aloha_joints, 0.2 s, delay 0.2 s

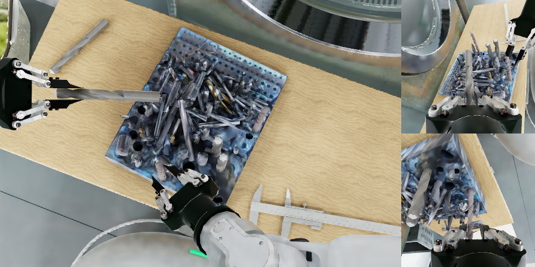R joints 22 60 -82 133 -85 18 -47, 286 133 403, 32 63 -71, -89 46 0, 23. L joints 124 -25 -96 -128 -28 18 60, 342 275 506, 42 -54 -73, -90 -28 -32, 16. Camera 202 34 1221, 20 7 -98, 34 -94 0
[2.164, -0.428, -1.683, -2.235, -0.488, 0.323, 1.054, 0.16, 0.378, 1.044, -1.431, 2.322, -1.479, 0.317, -0.822, 0.24]

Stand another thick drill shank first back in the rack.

[2.159, -0.430, -1.690, -2.240, -0.133, -0.309, 1.055, 0.00, 0.465, 0.926, -1.388, 2.448, -1.398, 0.361, -0.818, 0.25]
